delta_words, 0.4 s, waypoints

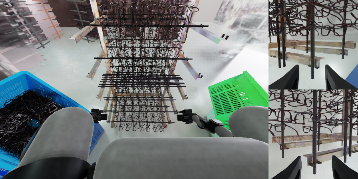R 369 690 386, -38 73 58, -2 -63 78, 36. L -256 688 388, 36 73 58, -1 63 -78, 30. Base. Camera 1282, 0 72 70, 100 0 0

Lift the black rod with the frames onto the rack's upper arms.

R left 2 down 44 near 8 tipaway 19 ccw 1 open 1 L right 10 down 44 near 8 tipaway 19 cw 1 tipright 1 open 1 B500500500
